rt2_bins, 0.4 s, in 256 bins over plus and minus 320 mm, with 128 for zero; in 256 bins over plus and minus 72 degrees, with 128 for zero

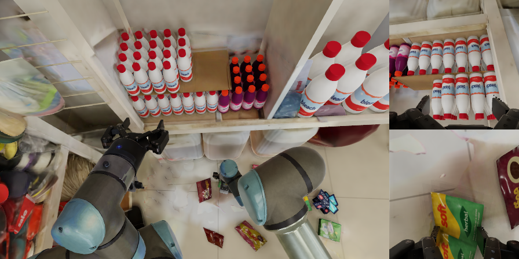R 359 53 28, -1 -1 -100, 10 99 -1, 53. L 375 307 731, 84 0 -54, -1 100 -1, 88. Camera 166 111 1253, 36 11 -93, 13 -99 -7

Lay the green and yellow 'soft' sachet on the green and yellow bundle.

0 126 121 155 128 128 128 127 128 128 128 128 128 128 0
